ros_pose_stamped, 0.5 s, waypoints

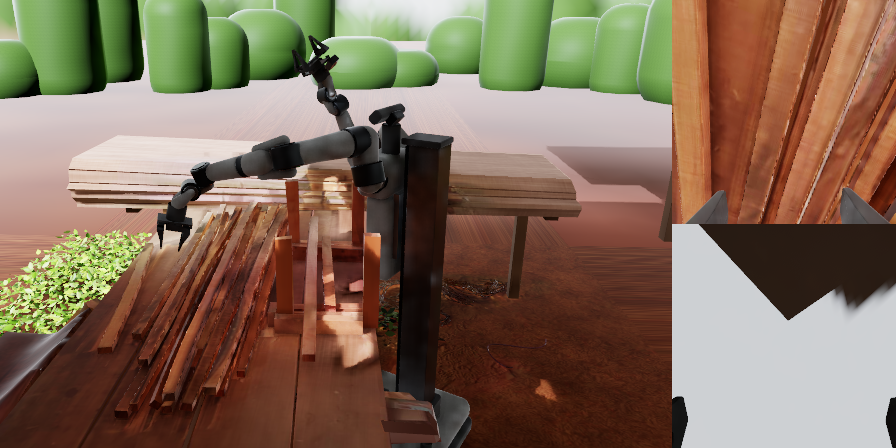R 435 -105 730, 37 40 84, -16 -86 48, 89. L 511 506 172, 18 17 -97, -67 -70 -25, 49. Base. Camera -800 1650 853, 50 -80 -34, -85 -53 0
right_pose: {position: {x: 0.4347, y: -0.1047, z: 0.7303}, orientation: {x: 0.165, y: 0.230, z: 0.951, w: 0.124}}
right_gripper: {position: 0.0894}
left_pose: {position: {x: 0.5112, y: 0.5061, z: 0.1723}, orientation: {x: -0.920, y: 0.370, z: -0.050, w: 0.115}}
left_gripper: {position: 0.0489}
base: {forward: 0.0000, left: 0.0000, turn_left: 0.000}

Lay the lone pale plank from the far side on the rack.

right_pose: {position: {x: 0.4347, y: -0.1047, z: 0.7303}, orientation: {x: 0.165, y: 0.231, z: 0.951, w: 0.125}}
left_pose: {position: {x: 0.5112, y: 0.5062, z: 0.1725}, orientation: {x: -0.921, y: 0.370, z: -0.050, w: 0.115}}
left_gripper: {position: 0.0499}
base: {forward: 0.0131, left: 0.0207, turn_left: -0.034}
